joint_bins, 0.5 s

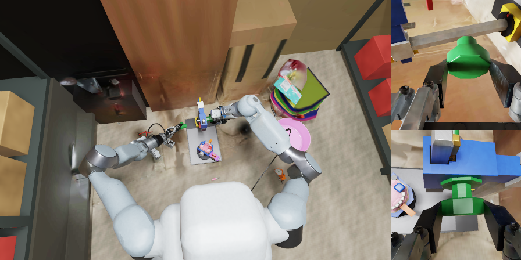R joints -25 56 -12 84 -13 -18 -68, 539 -82 282, 20 51 -84, 97 4 25, 42. L joints -5 -55 112 -65 15 -3 -49, 545 91 200, 53 -79 -31, -6 33 -94, 42. Camera 51 38 1493, 34 -2 -94, -11 -99 -1

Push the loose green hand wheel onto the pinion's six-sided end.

128 128 128 128 128 128 128 70 138 124 114 124 122 120 82 70
